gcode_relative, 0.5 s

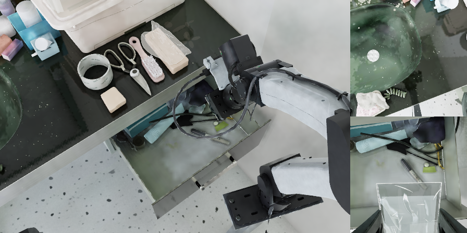R 247 -215 297, 37 10 -92, 26 -97 0, 52. L 274 293 575, 49 1 -87, 0 -100 -1, 98. Camera -118 11 1023, 44 -13 -89, -28 -96 0

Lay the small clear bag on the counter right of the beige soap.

T1 G91 G1 X114.6 Y-22.9 Z75.5 A2.7 B-7.1 C0.9 S48.2
